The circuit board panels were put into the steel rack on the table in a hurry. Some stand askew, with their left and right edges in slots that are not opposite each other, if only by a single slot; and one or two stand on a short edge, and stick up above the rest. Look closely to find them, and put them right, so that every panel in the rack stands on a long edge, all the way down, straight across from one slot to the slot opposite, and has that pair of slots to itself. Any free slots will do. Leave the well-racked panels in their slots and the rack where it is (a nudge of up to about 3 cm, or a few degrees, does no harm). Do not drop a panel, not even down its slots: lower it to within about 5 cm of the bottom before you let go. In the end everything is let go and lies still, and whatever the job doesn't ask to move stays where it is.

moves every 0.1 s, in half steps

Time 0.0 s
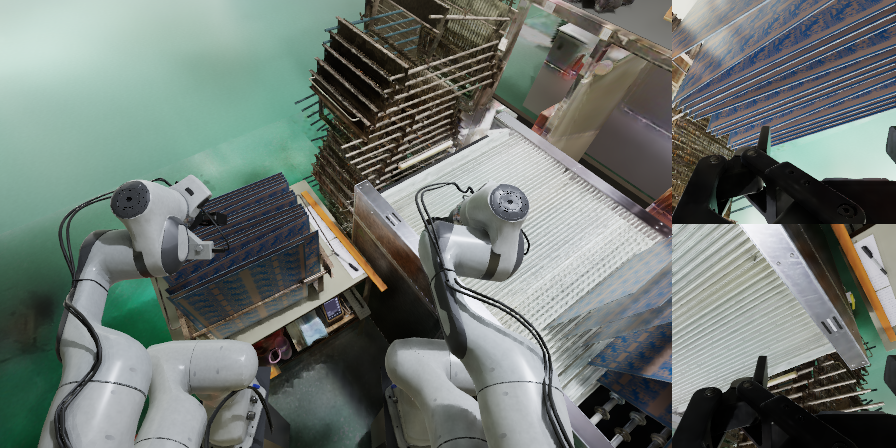C556 R576702385500589545400499500088e559654237 L414699387500588548400500501088e426654237

L508500500497502503460
L516500500493504504460
L533502502484510510460
L548502502477514514460
L567498506470520520463
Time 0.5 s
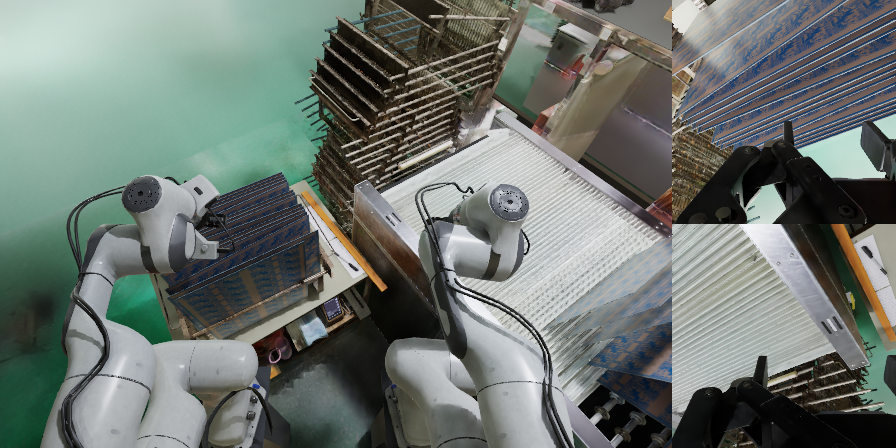C556 R576702385500589545400499500088e559654237 L418701386498590543400495505051e426651239

L579494509463524524473
L585494511459526527482
L588494513455526528492
L588494515455526528500
L589494517454526528500
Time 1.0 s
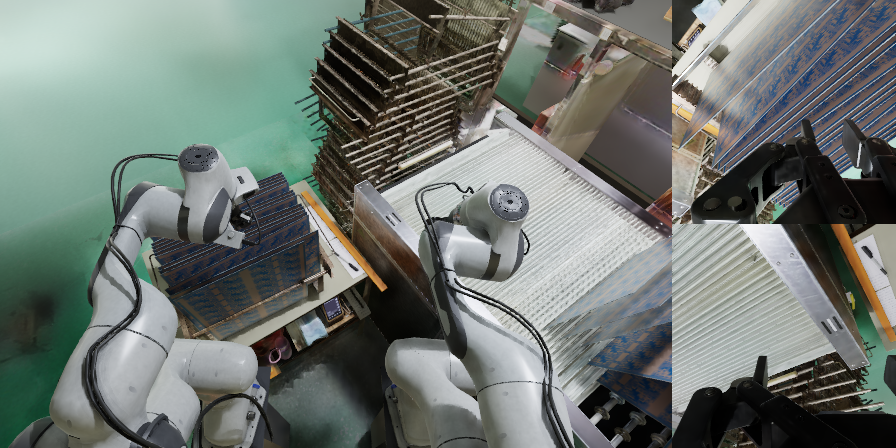C556 R576702385500589545400499500088e559654237 L433702386488597522404483523029e426641252

L589496517454526530500
L589496517454526530500
L591498516456526530500
L595500517456526530500
L597502515456526530500
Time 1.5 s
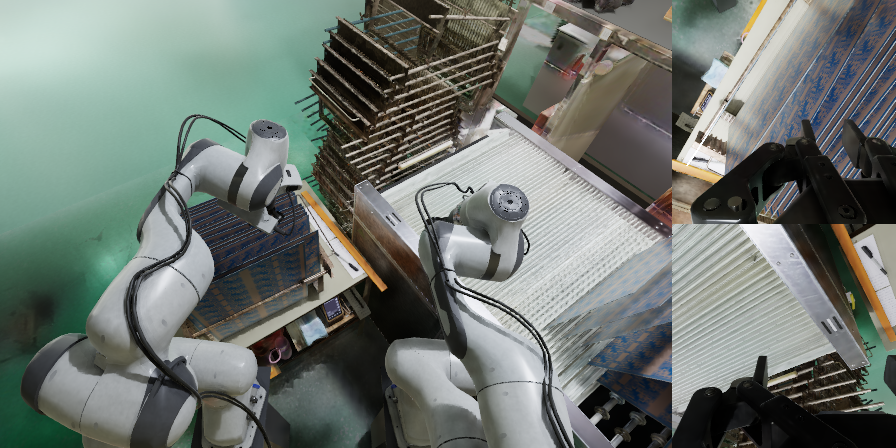C556 R576702385500589545400499500088e559654237 L449703386473596500414476544029e429631273

L599504514456526530500
L572500515466518521500
L574502516468516520500
L578502513467516523500
L565498510474514519500
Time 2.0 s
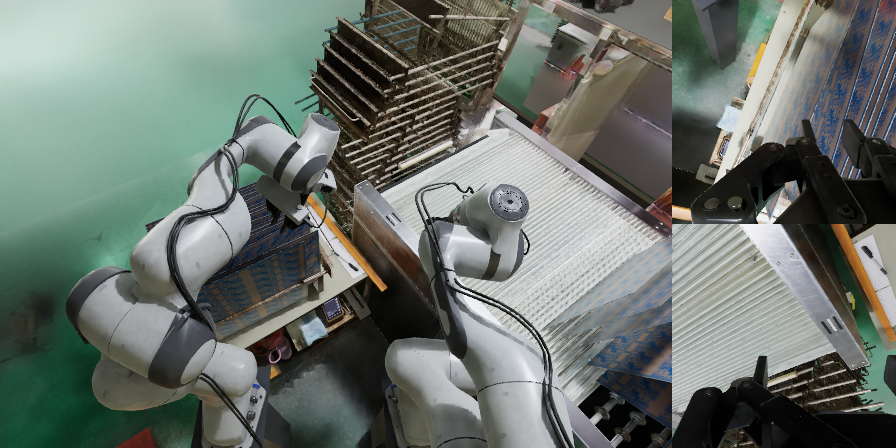C556 R576702385500589545400499500088e559654237 L463706387460590484424476561029e433628294

L577502509472516521500
L583506510469518522500
L568502509474514521500
L575514512470516522500
L578526513469518524500
